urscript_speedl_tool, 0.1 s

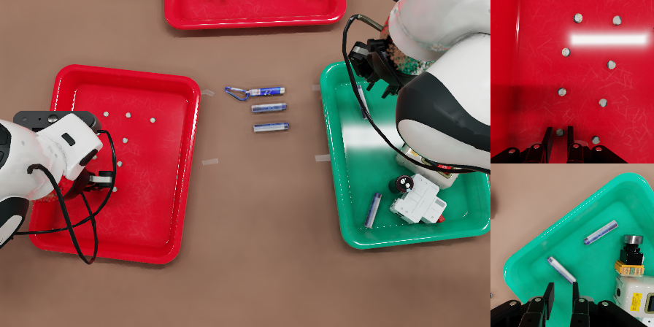R 203 761 230, 2 100 -2, 86 -3 -51, 24. L -293 848 81, 0 100 0, 100 0 0, 21. Camera 865, -2 99 14, 100 2 0

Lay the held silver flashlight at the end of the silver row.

speedl(in_tool([0.108, 0.054, 0.004, 0.01, 0.00, 1.35]), a=5) # right
rq_move(187) # right
speedl(in_tool([0.000, 0.000, 0.000, 0.00, 0.00, 0.00]), a=5) # left
rq_move(197) # left
